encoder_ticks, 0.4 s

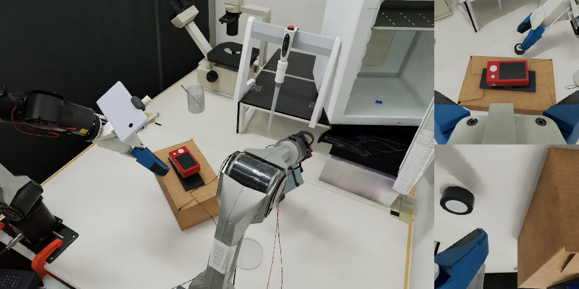R joints -6 108 -73 42 56 -133, 435 -153 66, 28 52 -81, -88 47 0, 69. L joints -73 76 -70 37 63 87, 238 12 234, 66 -33 -67, -49 -87 -5, 131. Camera -208 -416 820, 63 35 -69, 48 -88 -1
1975,3278,1218,2525,2683,537,69,1222,2916,1255,2468,2766,3037,131

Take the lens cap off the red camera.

1932,3235,1218,2566,2744,498,70,1222,2916,1255,2468,2766,3037,132
